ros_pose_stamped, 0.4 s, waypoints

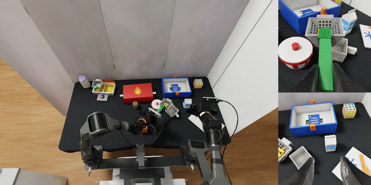R 202 -332 271, 76 -7 -64, -10 -99 -1, 32. L 227 -109 134, 61 -65 -46, -66 -73 16, 18. Camera -199 -4 1042, 55 1 -83, -3 -100 -3
right_pose: {position: {x: 0.2023, y: -0.3323, z: 0.2709}, orientation: {x: 0.904, y: -0.050, z: 0.423, w: 0.017}}
right_gripper: {position: 0.0316}
left_pose: {position: {x: 0.2267, y: -0.1085, z: 0.1341}, orientation: {x: 0.810, y: -0.269, z: 0.458, w: 0.249}}
left_gripper: {position: 0.0179}

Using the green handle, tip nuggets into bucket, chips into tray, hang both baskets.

right_pose: {position: {x: 0.2024, y: -0.3321, z: 0.2709}, orientation: {x: 0.904, y: -0.050, z: 0.423, w: 0.016}}
right_gripper: {position: 0.0313}
left_pose: {position: {x: 0.2019, y: -0.1571, z: 0.1207}, orientation: {x: 0.824, y: -0.259, z: 0.413, w: 0.288}}
left_gripper: {position: 0.0000}
